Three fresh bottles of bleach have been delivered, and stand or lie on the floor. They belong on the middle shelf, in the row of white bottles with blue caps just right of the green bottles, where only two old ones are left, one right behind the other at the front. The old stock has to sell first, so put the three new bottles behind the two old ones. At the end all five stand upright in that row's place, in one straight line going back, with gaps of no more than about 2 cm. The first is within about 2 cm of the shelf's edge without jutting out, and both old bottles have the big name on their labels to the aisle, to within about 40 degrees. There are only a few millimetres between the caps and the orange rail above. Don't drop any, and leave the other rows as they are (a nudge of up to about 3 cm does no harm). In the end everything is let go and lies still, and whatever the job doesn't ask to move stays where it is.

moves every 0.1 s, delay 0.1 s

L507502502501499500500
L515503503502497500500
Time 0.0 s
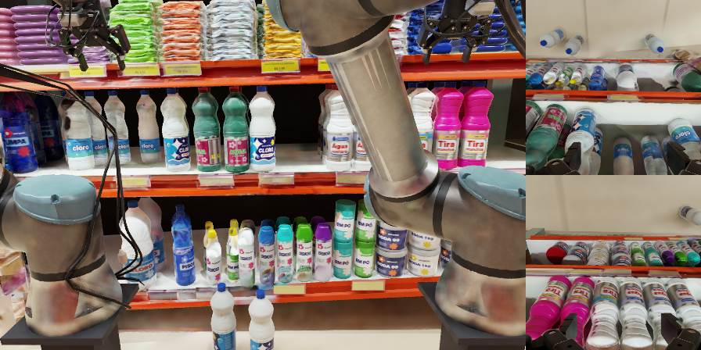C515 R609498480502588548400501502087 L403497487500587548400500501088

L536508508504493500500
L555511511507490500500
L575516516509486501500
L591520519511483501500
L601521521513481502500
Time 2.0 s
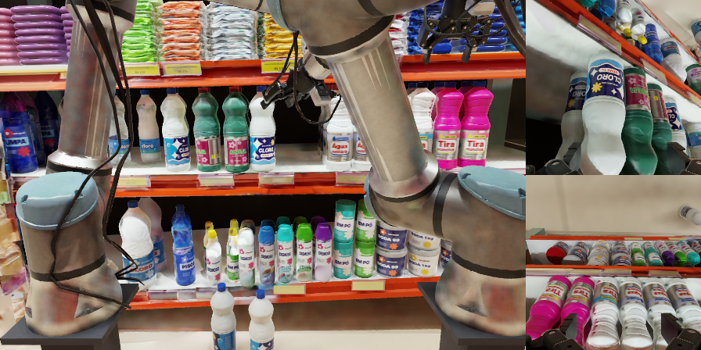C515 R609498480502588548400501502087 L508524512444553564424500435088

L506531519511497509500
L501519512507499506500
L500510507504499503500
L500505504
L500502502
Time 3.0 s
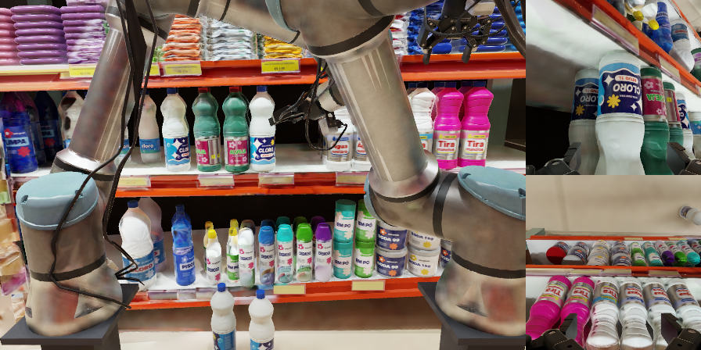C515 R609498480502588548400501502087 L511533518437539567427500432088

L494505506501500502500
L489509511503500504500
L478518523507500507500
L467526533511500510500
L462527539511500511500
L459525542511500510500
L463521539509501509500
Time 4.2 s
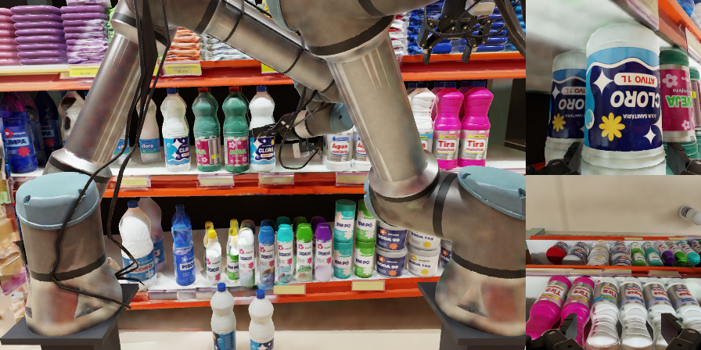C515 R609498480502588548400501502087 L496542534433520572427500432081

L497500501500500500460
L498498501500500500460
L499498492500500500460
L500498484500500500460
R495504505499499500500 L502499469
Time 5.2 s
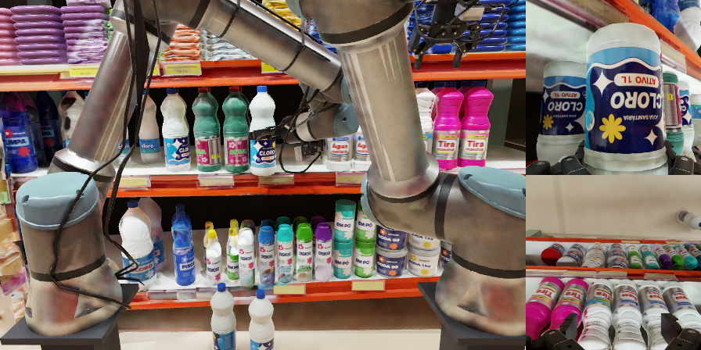C515 R604502484501590544400501499087 L496543522433519572427500432072

R429572550487485499500 L506500455497501497490
R426579548489483499500 L506503464494503494490
R421581545494480499500 L510511471486507488490
R418581541499478500500 L513518476478511482490
R407565539512475504500 L519528476470516477490
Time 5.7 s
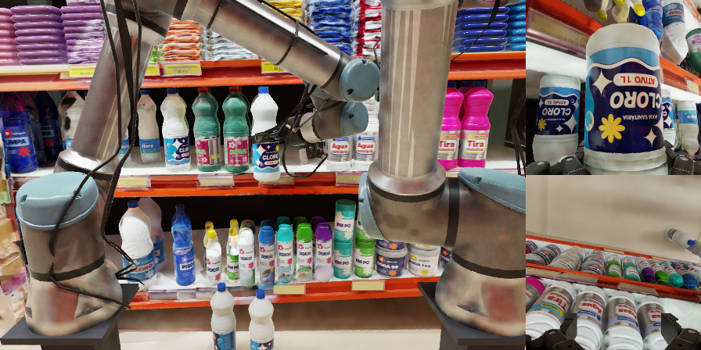C515 R584523499495594533401501483087 L498544509435526572426500433072

R399548537522474508500 L524535476465521474490
R391522535534474513500 L531543473461527474490
R388500533542474518500 L536549470459532475490
R390480529546476522500 L541557467459538479490
R393466526548477526500 L545563464460543482490
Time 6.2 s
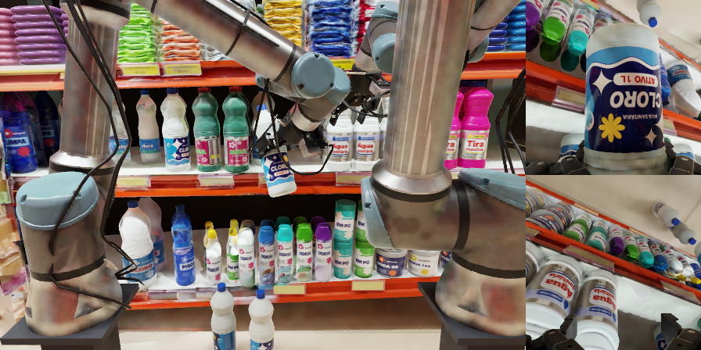C515 R551535512473579555410500456087 L506558500464569564412497453072

R400471534544478527500 L550570461465549488490
R405480543539478526500 L553576458469553492490
R417500553531479522500 L555582459477555496490
R428517562523480518500 L555589459484557498490
R446523556516484512500 L554594466494554499490
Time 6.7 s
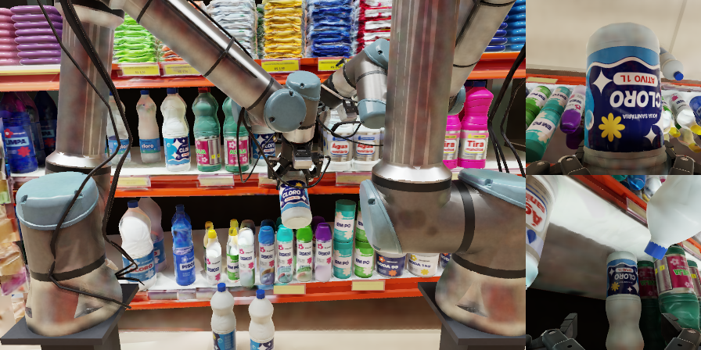C515 R523529526443541571422499438087 L521581489500590544400498504072

R460525547510488508500 L553598473502551498490
R475519531506492505500 L551602483510546495490
R485512519503495503500 L549604491516540491490
R492506510502497501500 L545604501522534487490
R496503505 L541604508525529483490
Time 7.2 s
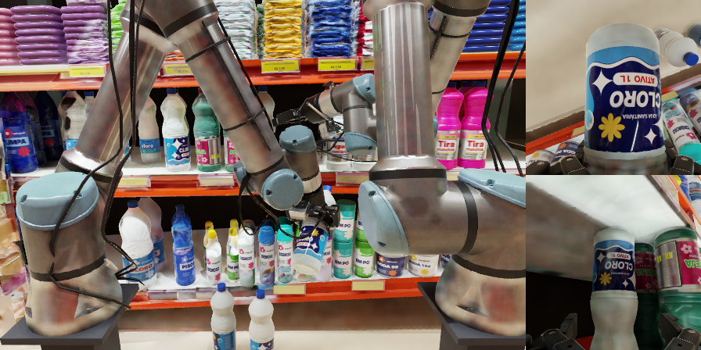C515 R513535537433531568429500430087 L538612483526586543414500551072

R498501502 L537602516529523479490
L535601521531520475490
L533602527533516471490
L530603531535513468490
L526605532534509468490
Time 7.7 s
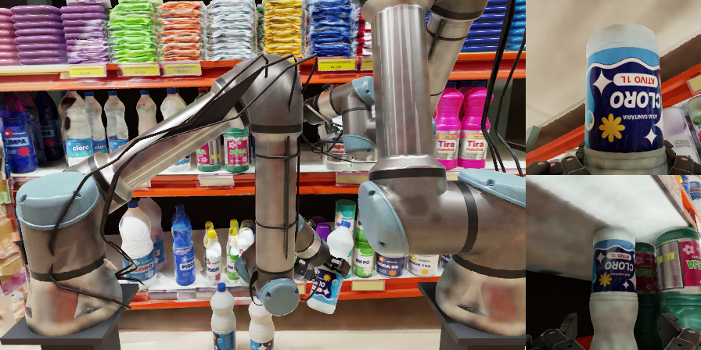C515 R513535537433531567429500429087 L551643489555562557428501569072

L521606533531506470490
L517602529525504474490
L515598525520502479490
L511579519515501485490
L509562514510501489490
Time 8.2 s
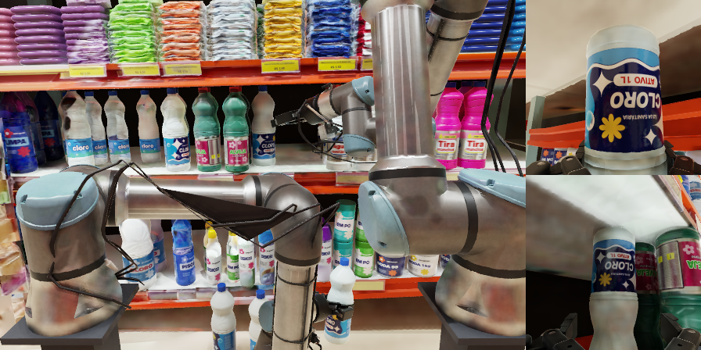C515 R513535537433531567429501429087 L558674499570527566431500573072

L506539509507500493490
L504522505504500496490
L502510502502500497490
L501504501
hold
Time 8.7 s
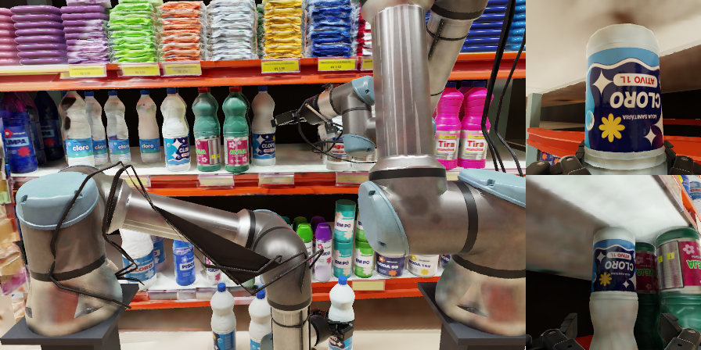C515 R513535537433531567429501429087 L559684501571520567432500573072

hold
hold
L501498500
L501498500
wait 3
R495503507501500502500 L499504499
R489506513502500503500 L499509499500500501490
R477512526504500505500 L498515498
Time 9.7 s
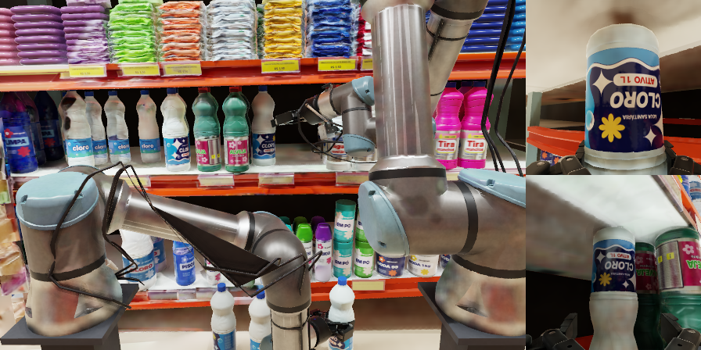C515 R512535538433531567429500429087 L560684501572519567432500573072

R467517537506500506500 L497522497499500502490
R461519543506500506500 L497522497
R458519545506500506500 L498520497
R461516540505500505500 L499515498499500501516
R466514534504500504500 L499510499499500501516
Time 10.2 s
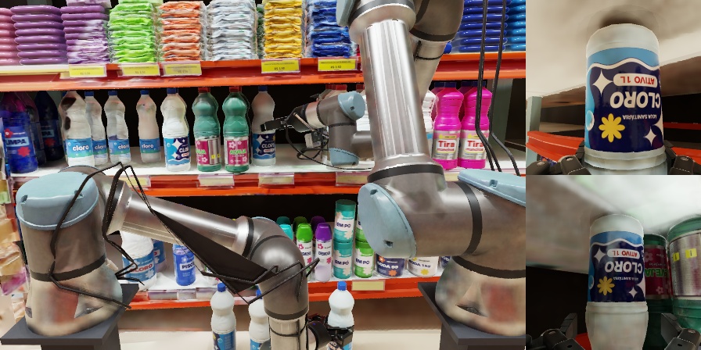C515 R503540548431523569429500429087 L559689500572520567432500573072

R475509524503500503460 L499506499500500501516
R484506515502500502460 L499504499500500500516
R491503509501500501460 L499503499500500500515
R495502504 L499504499
R500498501500500500460 L499504499
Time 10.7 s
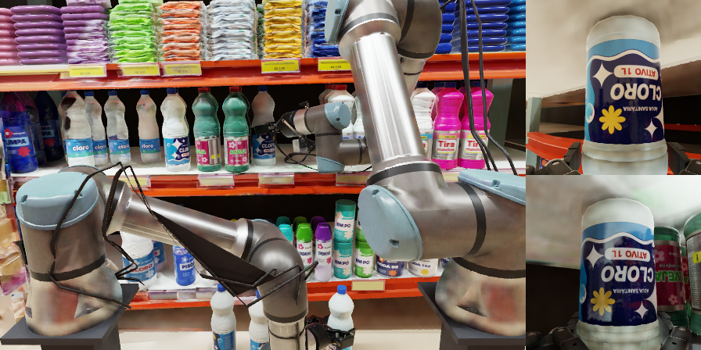C515 R496542555431519570429500429073 L559690500572520567432500573087

R503495498500500500460 L499503499
R511491488498502500460 L500502499
R519487479497504500460
R519487464485504500490
R517487452473504501490
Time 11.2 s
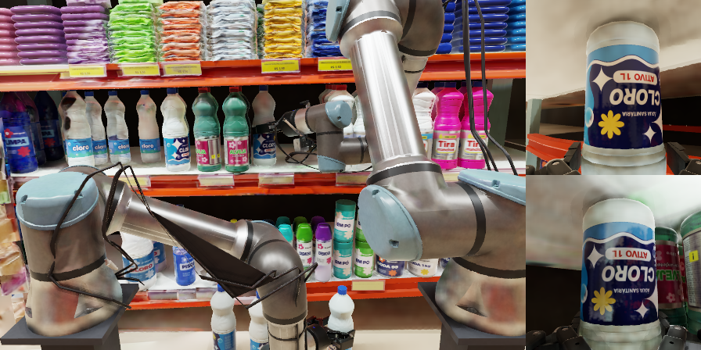C515 R499541552432521570428498431073 L559691500571520567432500573087

R512493442462502501490
R508497436456501502490
R505504433459500502490
R504508432465499502490
R503517434476499502490
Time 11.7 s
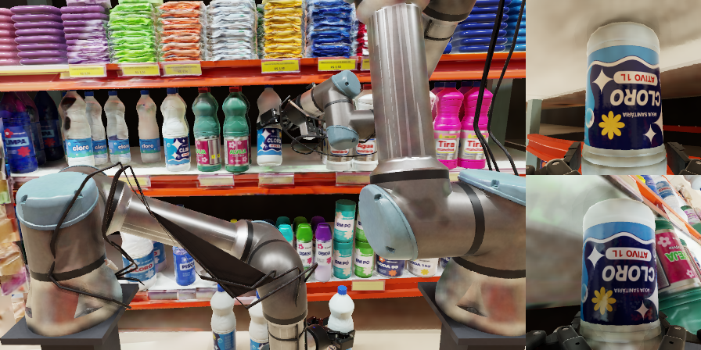C515 R502540537433544560427474437072 L559691500571520567432500573087

R503525437485498501490
R502532436492499501490
R501537433497499501490
R505532429503503501490 L495497496499500501500
R509526425508508502490 L490495491
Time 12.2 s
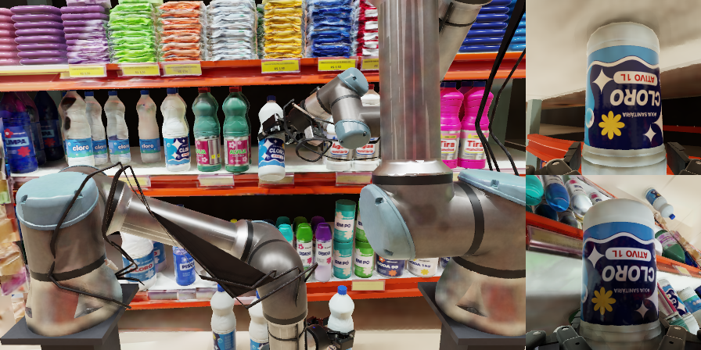C515 R503549518432553551428462442072 L559691500571520567432500573087

R524496432515519501490 L476490479496499504500
R538469440521529501490 L465486469494498506500
R550441451521534499490 L454485466487491513500
R558422459520537497490 L446484466480484519500
R561410467514535495490 L444485470473475522500
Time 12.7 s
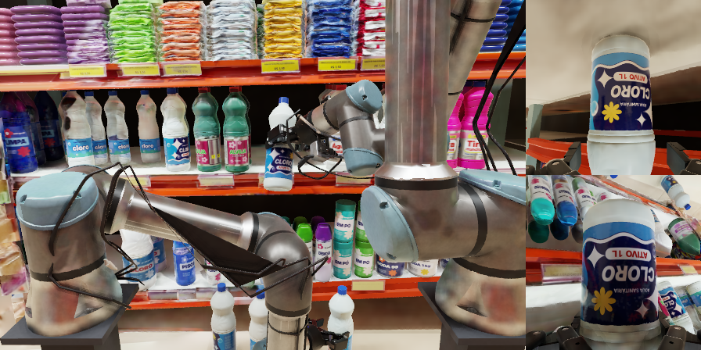C515 R510547499444544570417470453072 L551688494568528567430501571087

R562404473509533493490 L443486474469469525500
R561402478503529492490 L445487477466464523500
R560399482499527492490 L446488479465461522500
R560397486497525492490 L451489480466457517500
R561397489497524492490 L456490481467453513500
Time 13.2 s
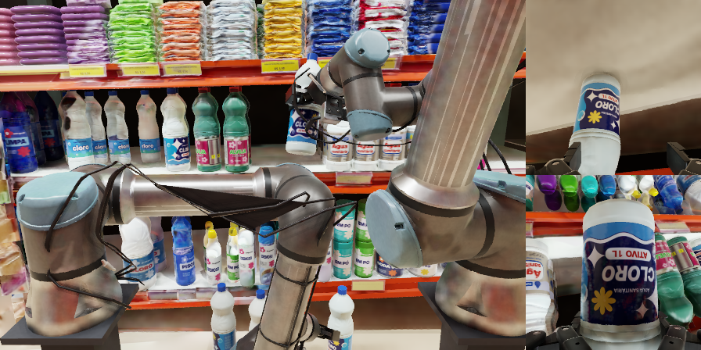C515 R530517492477542588403480484072 L536684486532567567409502542087

R563397494500523492490 L467492483475449507500
R565398498503523491490 L477493485484445504500
R567400504509523490490 L481491489496443502500
R570401509513522489490 L483488491505442502500
R568408513517520487490 L481483493514444505500
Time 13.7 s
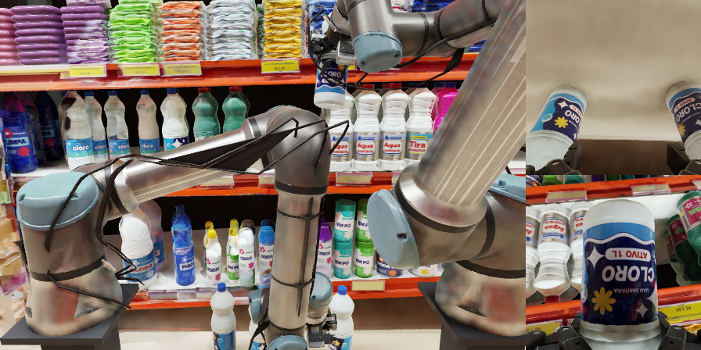C515 R549487492503540591401490507072 L527683481493581558401500487087

R566414516519518487490 L477480495520445508500
R554431514518514488490 L472477497524448512500
R543447513515511490490 L468476498526450516500
R529465508511507493490 L462488505527456520500
R517478505507505496490 L456501511528462523500
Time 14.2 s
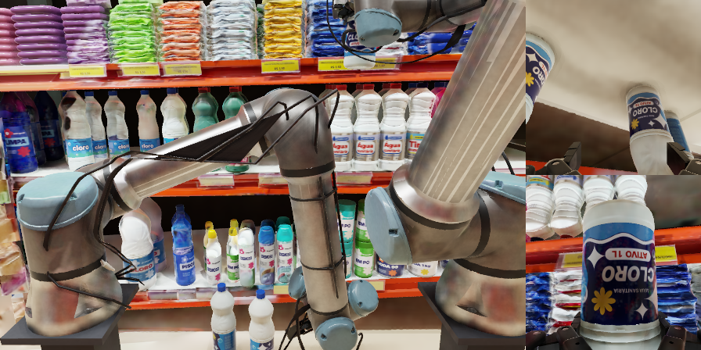C515 R565467497521523595402499522072 L520678480452566558423499437087

R510487502504503498490 L458511514523473522500
R505492501503501499490 L464517515518483519500
R503494500 L475514512512491513500
R502495499 L484511508507496508500
R501497499 L490507505503498504500
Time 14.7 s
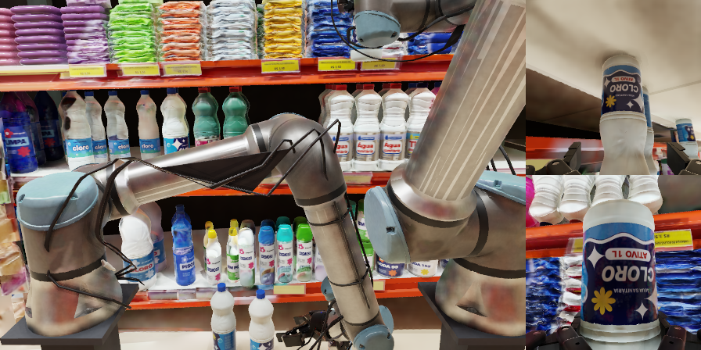C515 R567464497523520595403500524072 L510680483429544555439500421087

R500498499 L494504502
L496503501
L497502500
L498502500
hold
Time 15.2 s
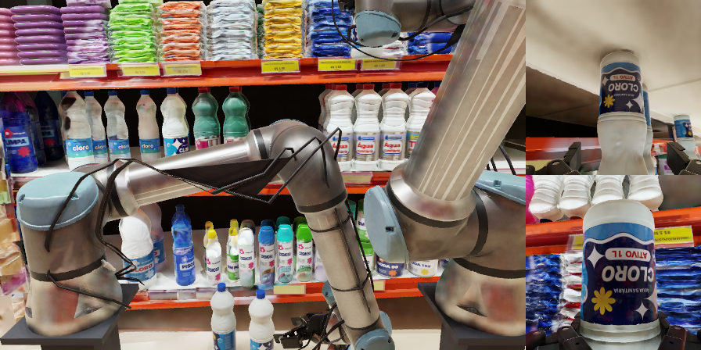C515 R568463497523518595403500524072 L509681484427541555440500420087

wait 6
L495504504502500502500
L489508508504500504500
L476517517507500509500
L464526525510500513500
L456527531510500513500
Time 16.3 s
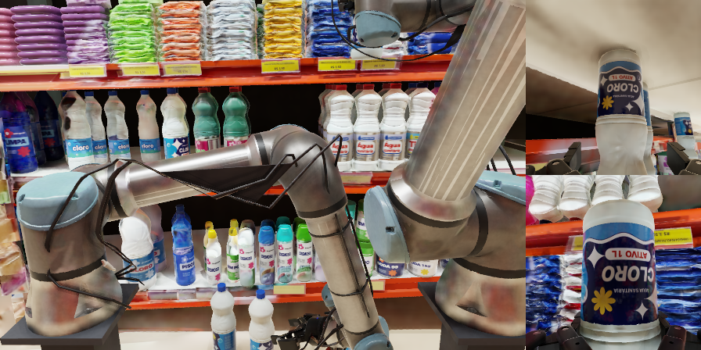C515 R568463497523519595403500524072 L506684486426537556440500420087

L453526534509500512500
L457521531507500510500
L462516528506500507500
L473511520504500505460
L483506513502500503460
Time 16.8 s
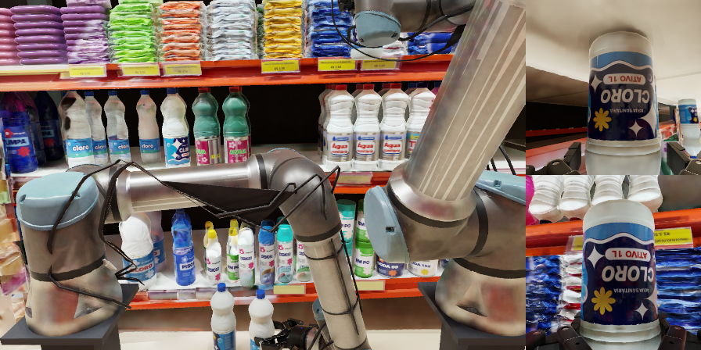C515 R568463497523519595403500524072 L492691496422522558440500420087

L490503507501500502460
L495502503
L499494500500500500460
L502487498500500500460
L506470496500502499460
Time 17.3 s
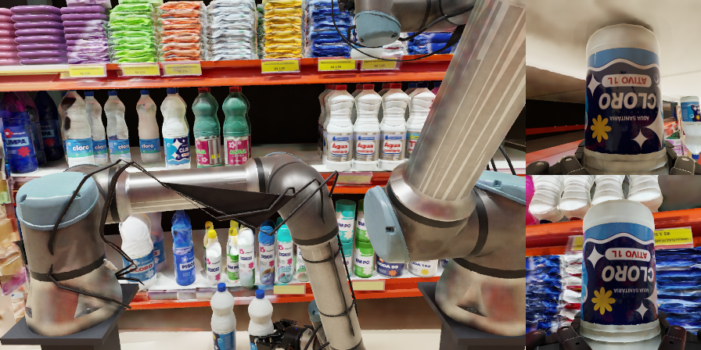C515 R568463497523519595403500524072 L490692497422521559440500420073

L511453494499503499460
L515431495497509496490
L516415497494513494490
L517401498492518493490
L517392499490520492490
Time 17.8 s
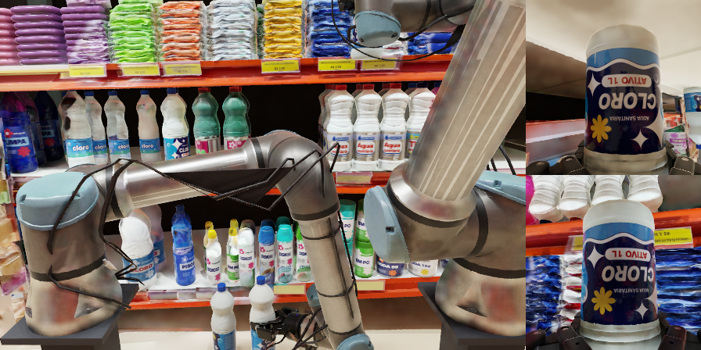C515 R568463497523519595403500524072 L492677496425524562436499423072

L518387498489522492490
L518384498488523492490
L520384496487523492490
L521384494486524492490
L523384493486524493490
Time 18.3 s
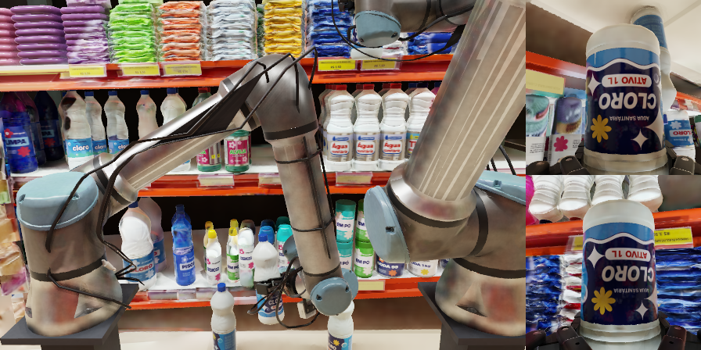C515 R568463497523519595403500524072 L498644496443538573421496439072

L524384492486524494490
L524384495486523494490
L524384498486523495490
L523385502485522496490
L523385505485522497490
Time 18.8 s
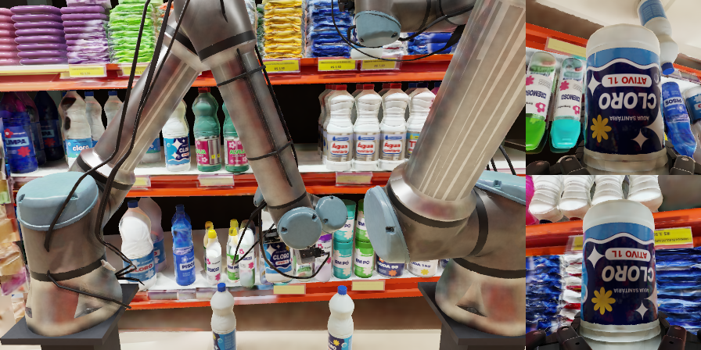C515 R568463497523519595403500524072 L506607494466554577407494463072

L521384510486522498490
L520384513486521498490
L517390519489518498490
L514397524491514498490
L510417524494510499490
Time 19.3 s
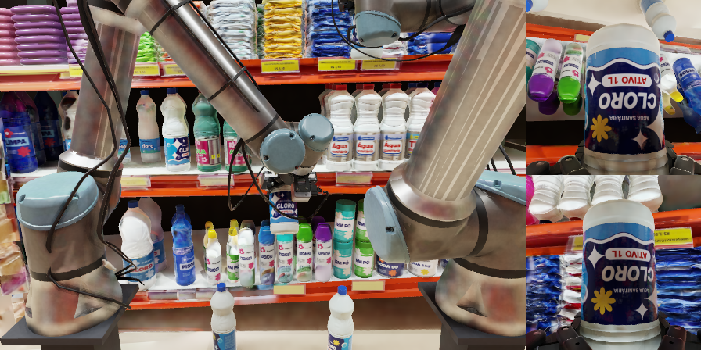C515 R568463497523519595403500524072 L511577497481565574402491482072

L506435523497506499490
L504456517499504499490
L502472511
L501484506
L501490503
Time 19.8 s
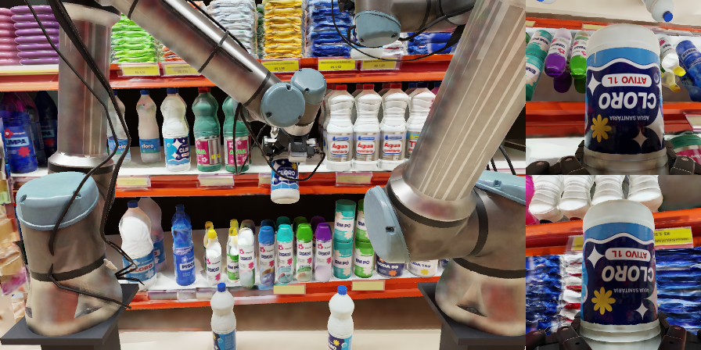C515 R568463497523519595403500524072 L513560503486567573401491489072

L501494501
L501495501
L501496500
L501497500
hold
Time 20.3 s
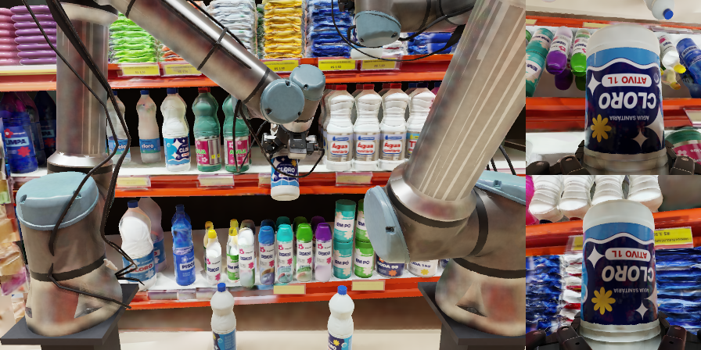C515 R568463497523519595403500524072 L513558503487567573401492490072

hold
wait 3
L501497507
L501493514499500501490
L501483532
L501474548498500501490
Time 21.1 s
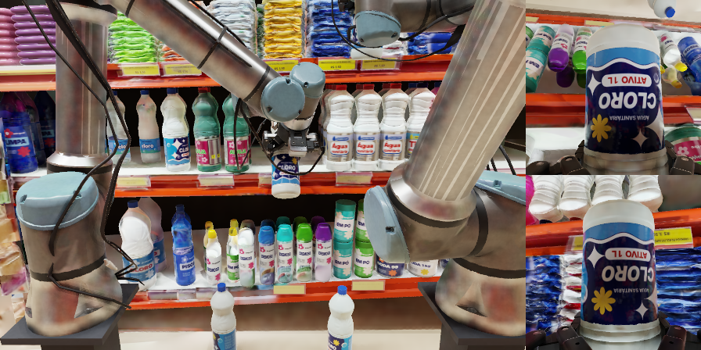C515 R568463497523519595403500524072 L514556505487567573401492490072

L501467557
L501461562
L501462563501500500490
L500465563504500500490
L500472564515500499490
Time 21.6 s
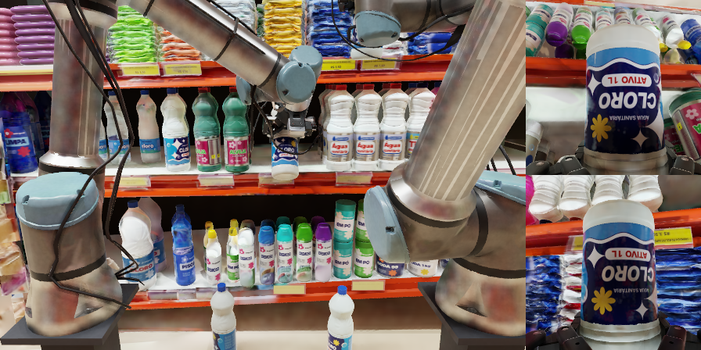C515 R568463497523519595403500524072 L514545523487568573401492490072

L500478566525500499490
L500485564533500499490
L500490561538500499490
L497496556537499499490
L496499552536499499490
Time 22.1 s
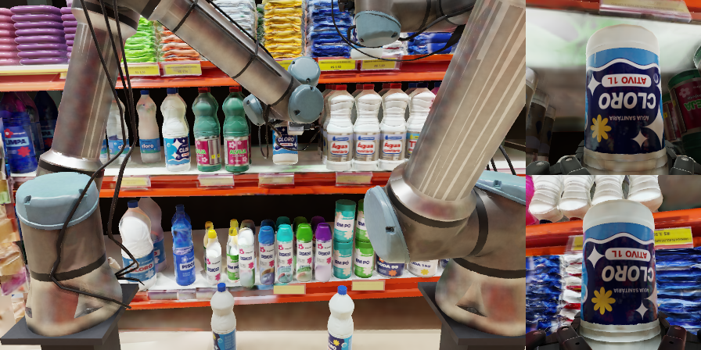C515 R568463497523519595403500524072 L516540540489547587401496489072

L492502560527498500490
L489503571520498500490
L486505583512498500490
L486505592507499500490
L486505598503499500490
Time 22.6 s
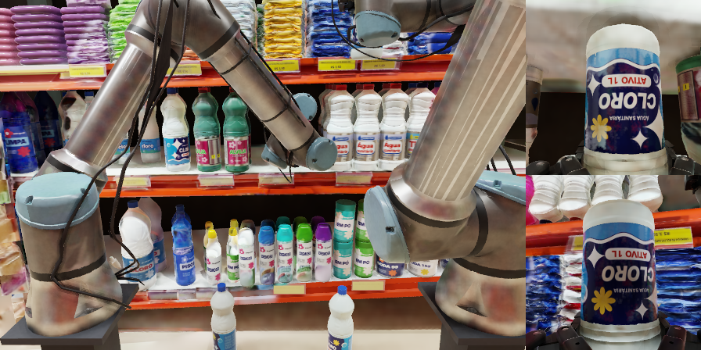C515 R568463497523519595403500524072 L514539563488522597401500487072

L487505601
L485505603
L484505603
L482505598
L480504593
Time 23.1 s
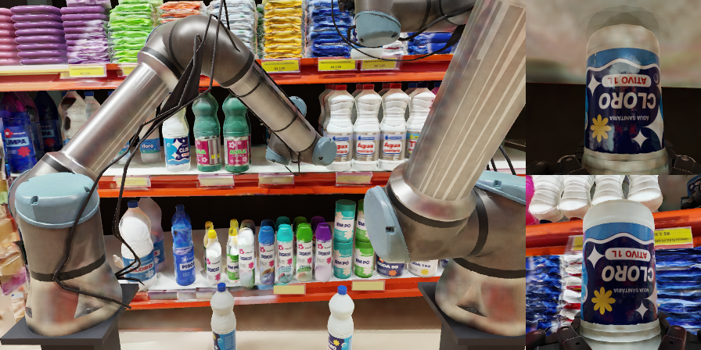C515 R568463497523519595403500524072 L510540593487520597401501487072

L477504586
L475504581
L477505568
L480506557
L485507542
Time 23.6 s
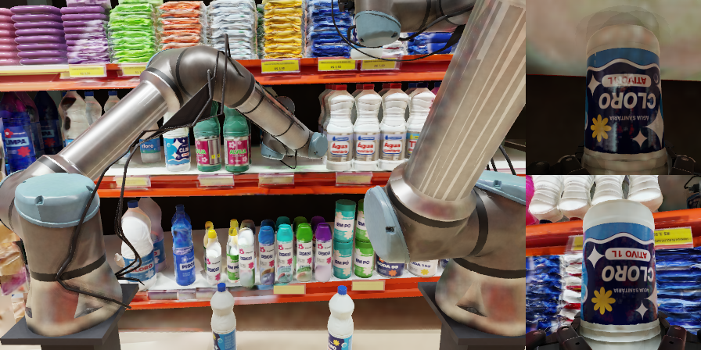C515 R568463497523519595403500524072 L504541616487520597401501487072

L490508531
L494507520500501501515
L496506512500501501515
L498504507500501501515
L499503504500501501515
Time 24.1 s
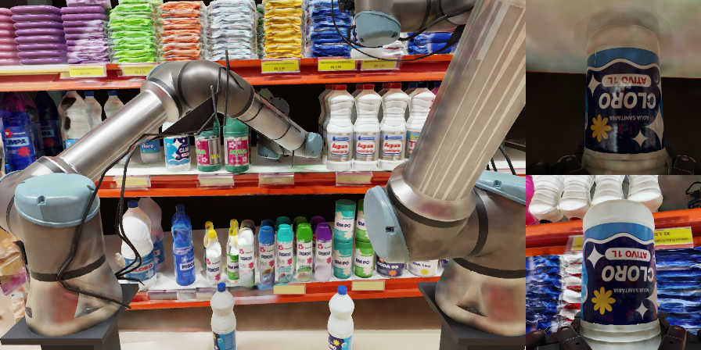C515 R568463497523519595403500524072 L501542623487520597401500487072

L499502502500501500515
L499505501
L499505501
L499505501
L500504500
